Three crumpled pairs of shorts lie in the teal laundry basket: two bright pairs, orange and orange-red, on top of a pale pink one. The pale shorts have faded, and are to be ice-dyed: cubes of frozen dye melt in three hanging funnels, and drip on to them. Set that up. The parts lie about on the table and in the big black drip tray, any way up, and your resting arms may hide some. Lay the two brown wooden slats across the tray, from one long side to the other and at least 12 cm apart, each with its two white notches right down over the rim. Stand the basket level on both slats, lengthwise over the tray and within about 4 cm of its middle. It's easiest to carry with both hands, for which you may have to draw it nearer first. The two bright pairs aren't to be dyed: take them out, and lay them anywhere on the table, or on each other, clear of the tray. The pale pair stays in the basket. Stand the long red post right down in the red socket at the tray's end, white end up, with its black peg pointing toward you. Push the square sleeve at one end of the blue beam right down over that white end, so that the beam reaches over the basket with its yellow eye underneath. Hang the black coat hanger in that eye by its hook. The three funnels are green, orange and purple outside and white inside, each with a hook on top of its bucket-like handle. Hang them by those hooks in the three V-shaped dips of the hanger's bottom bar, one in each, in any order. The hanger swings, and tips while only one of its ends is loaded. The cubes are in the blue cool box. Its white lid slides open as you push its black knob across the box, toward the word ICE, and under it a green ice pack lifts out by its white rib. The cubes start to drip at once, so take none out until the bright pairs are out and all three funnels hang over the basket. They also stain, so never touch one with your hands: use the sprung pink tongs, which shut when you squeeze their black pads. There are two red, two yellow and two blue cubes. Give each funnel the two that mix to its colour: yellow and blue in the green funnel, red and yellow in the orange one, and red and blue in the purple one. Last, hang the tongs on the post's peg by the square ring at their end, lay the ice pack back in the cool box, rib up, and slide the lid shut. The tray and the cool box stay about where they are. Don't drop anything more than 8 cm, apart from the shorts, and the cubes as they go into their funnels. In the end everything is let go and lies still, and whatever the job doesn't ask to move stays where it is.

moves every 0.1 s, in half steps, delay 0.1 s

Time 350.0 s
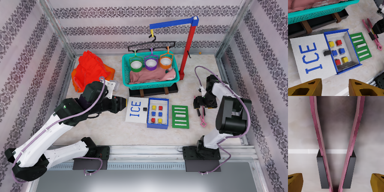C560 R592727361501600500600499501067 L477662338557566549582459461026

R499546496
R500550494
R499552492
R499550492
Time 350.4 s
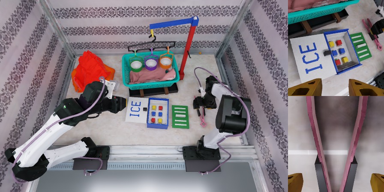C560 R592729361501600501600499501067 L477662338557566549582459461026

R498542494
R498536494
R499532492
R499532490
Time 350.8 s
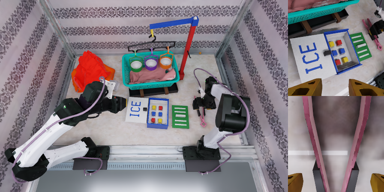C560 R592730361501600501600499501067 L477662338557566549582459461026

R499532490
R499526490
R499514496
R500504500
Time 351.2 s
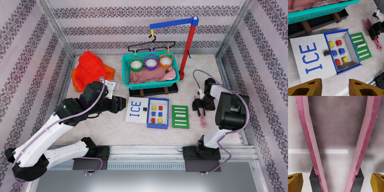C560 R592734360501600499600499501067 L477662338557566549582459461026

hold
hold
hold
hold
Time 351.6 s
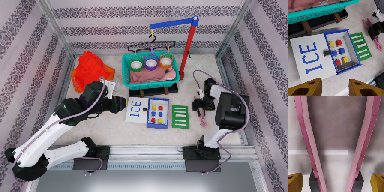C560 R592734361501600500600499501067 L477662338557566549582459461026

R499502496500500500460
R499502496500500500460
R499500498500500500460
R500500500500500500470
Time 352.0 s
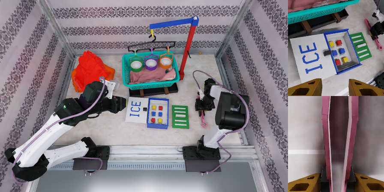C560 R592734361501600499600499501030 L477662338557566549582459461026

R500500500500500500471
R500500500501500502472
R500500500500500500472
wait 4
R497482484494500502490
R494466470486500503490
R493444469486494503490
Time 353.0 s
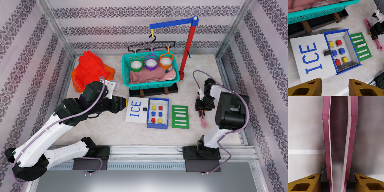C560 R592734360501600499600499501029 L477662338557566549582459461026

R493420469487490505490
R499406503503478501490
R504404528515466499490
R503430531515456499490
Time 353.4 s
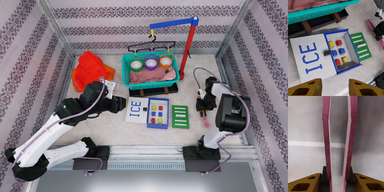C560 R592726359500600496600500510029 L477662338557566549582459461026

R502456525510450499490
R500474511502446499490
R500482506499444498490
R500484500496444499490
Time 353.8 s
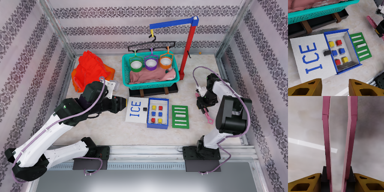C560 R592724361501600498595500530029 L477662338557566549582459461026

R501484496494444500490
R501480496492444501490
R501476497494444500490
R504472501496444499490
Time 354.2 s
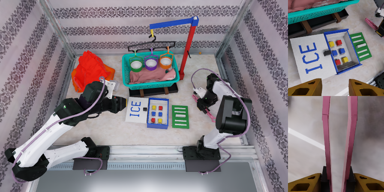C560 R592724361501600497582501557029 L477662338557566549582459461026

R507470502496444501490
R511466507498444501490
R515466514499446503490
R520466527501446502490
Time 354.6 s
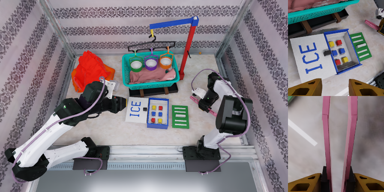C560 R593721362502600498565500576029 L477662338557566549582459461026

R522468539499446503490
R528474554501446502490
R529478564503446501490
R529494564501450502490
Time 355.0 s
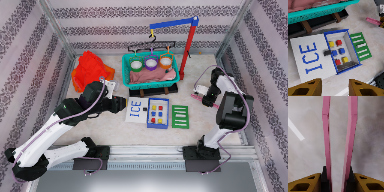C560 R598719370503600500544498590029 L477662338557566549582459461026

R528508562501454502490
R520532544499466503490
R510542528499476503490
R504530522503486503490
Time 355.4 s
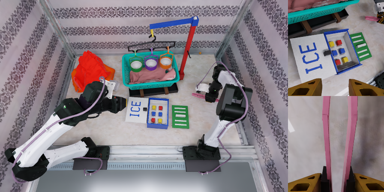C560 R602723376502600499529501596029 L477662338557566549582459461026

R500526519505492502490
R498528513505496502490
R496526508
R498526505
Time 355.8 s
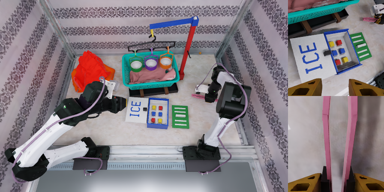C560 R602729378502600500525500597029 L477662338557566549582459461026

R496522508
R496522508
R496516506
R495516504
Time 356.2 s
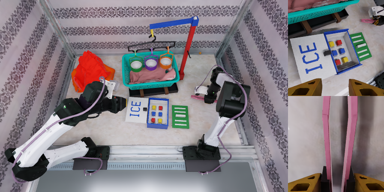C560 R602732378503600500524499597029 L477662338557566549582459461026

R496516506
R495520504
R495520504
R494514502
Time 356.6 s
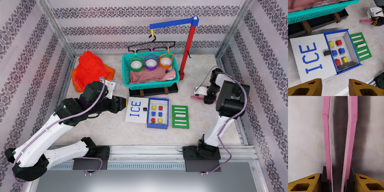C560 R603734378503600501524499597029 L477662338557566549582459461026

R495508504
R495504504
R495504504
R494504502
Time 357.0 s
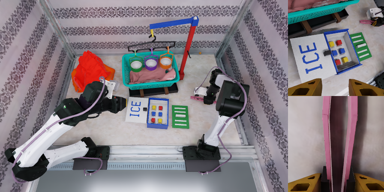C560 R603734378503600501524498597029 L477662338557566549582459461026

R494504502
R494504502
R494504502
R494504502
R494504502
R496502501
R496502501
R498502501500500500539
R501500502501500497539
R501498502501500497532
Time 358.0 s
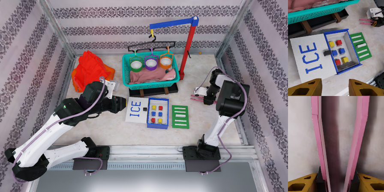C560 R603735379502600501525498597066 L477662338557566549582459461026

R500496500
R501494502
R501494502
R495474487496500499500
R493456473490500501500
R492432471489502504500
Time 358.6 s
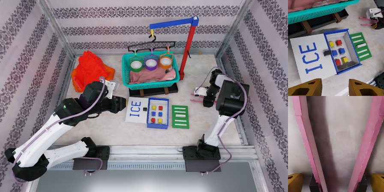C560 R602735378501600499525500597068 L477662338557566549582459461026

R490410478492506503500
R491392499503518503500
R487388507508532504500
R486406507508546506500
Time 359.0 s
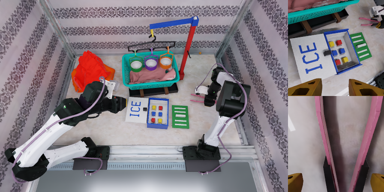C560 R602728377500600497527503596068 L477662338557566549582459461026

R484428503505556507500
R483448500503562508500
R484456502501564508500
R482460504501564508500
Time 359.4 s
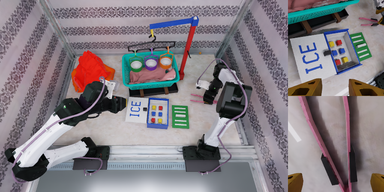C560 R601722379497600499551503586068 L477662338557566549582459461026

R482464504501564508500
R483470500499564509500
R482476498497564510500
R483476495494564508500
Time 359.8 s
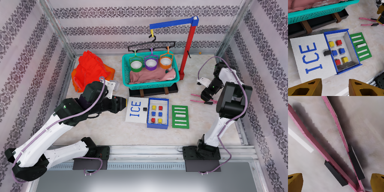C560 R600721379494600499571505571068 L477662338557566549582459461026

R485476495493564509500
R487476492493564509500
R488476491490566508500
R490476489490566508500
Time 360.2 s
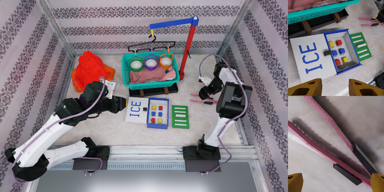C560 R599721379491600498587509548068 L477662338557566549582459461026

R492474488489564506500
R493474487489564506500
R497472486489566504500
R502470487489566504500
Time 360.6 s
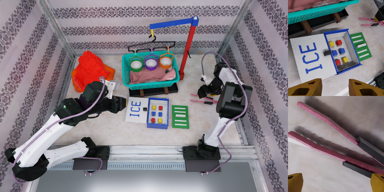C560 R597720377487599496597513519068 L477662338557566549582459461026

R502470489491566503500
R505468490491566503500
R505468490491566503500
R507468491492566503500
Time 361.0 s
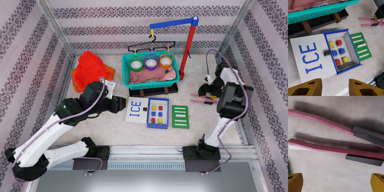C560 R598720375485599495599515493068 L477662338557566549582459461026

R508468493492566503500
R509470497495566504500
R509470497495566504500
R511470500495564504500
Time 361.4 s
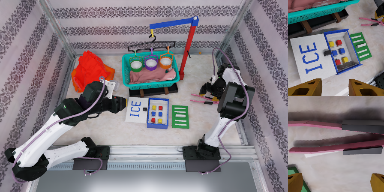C560 R600719374482598495592515465068 L477662338557566549582459461026

R511470500494564502500
R511472502494562502500
R511472502494562502500
R514474504493562505500
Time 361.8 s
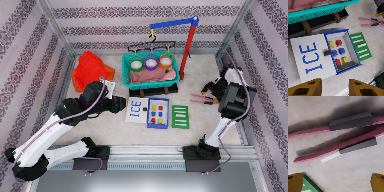C560 R602719374480598497577514438068 L477662338557566549582459461026

R514474504493562505500
R512476504493562505500
R507480502491562505500
R505482502491562505500
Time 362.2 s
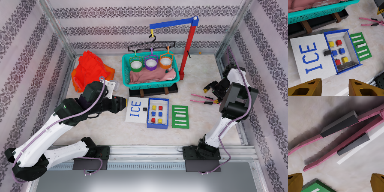C560 R603718375478598500560514421068 L477662338557566549582459461026

R504482505491562505500
R503480508491562505500
R503480508492560507500
R501480510492560507500
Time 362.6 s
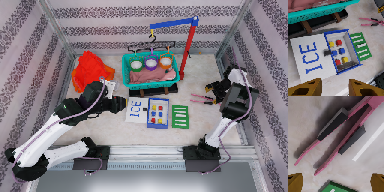C560 R603718375476597502537511408068 L477662338557566549582459461026

R500478513492562507500
R496478514492562507500
R495478515490562508500
R495478515492560507500
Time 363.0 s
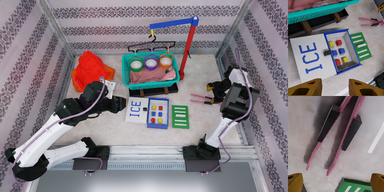C560 R603717375473596504511507401068 L477662338557566549582459461026

R493476517492558507500
R495476515494550506500
R495476517496544506500
R498478513499530503500
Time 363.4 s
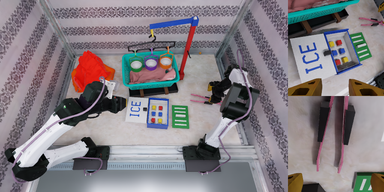C560 R601717376470595505485501401068 L477662338557566549582459461026

R500478513501520502500
R502478512502514499500
R502480512504510499500
R502480512504508499500
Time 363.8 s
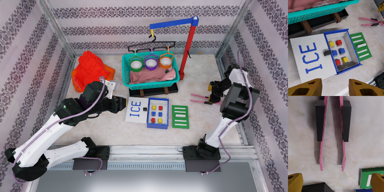C560 R601717376469595506479499402068 L477662338557566549582459461026

R502480512504506499500
R503482509504504499500
R501486504
R499492498
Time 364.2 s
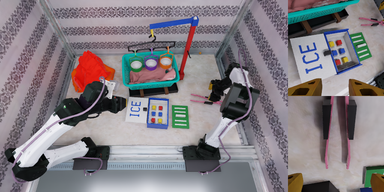C560 R601715378470595508476501403068 L477662338557566549582459461026

R499494496
R499494496
R492516501
R485540505
R480558503
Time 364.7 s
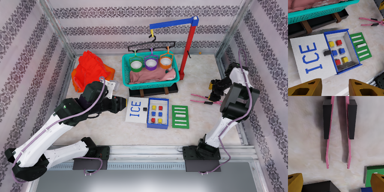C560 R601715378470595509475501403068 L477662338557566549582459461026

R475574501498496501500
R480572503
R484568508
R489558506
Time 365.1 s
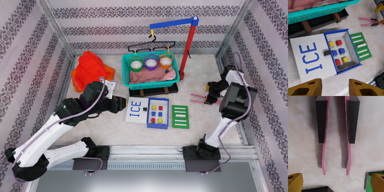C560 R598722378470595509477502403068 L477662338557566549582459461026

R488558502
R490556501
R489558498
R488552496
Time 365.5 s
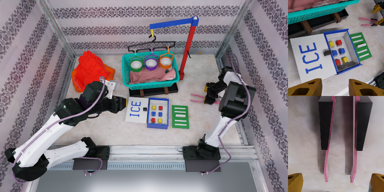C560 R597726379471595510477503403068 L477662338557566549582459461026

R490548495
R488548496
R487550494
R487554492
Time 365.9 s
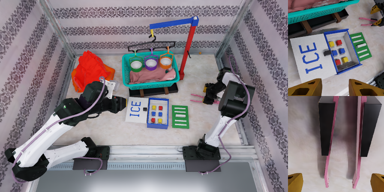C560 R597728380471595510477503403068 L477662338557566549582459461026

R487550494
R491544493
R491538493
R492536490
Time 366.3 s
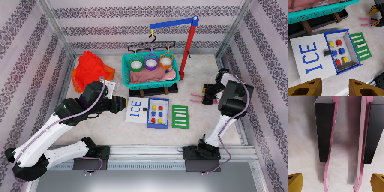C560 R596730380471595510477503403068 L477662338557566549582459461026

R492536488
R492536488494498502500
R492534488494498502500
R492528490
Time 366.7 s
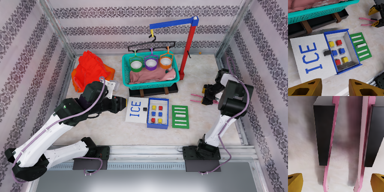C560 R596732379470595509477502403068 L477662338557566549582459461026

R496516495
R498504501
hold
hold
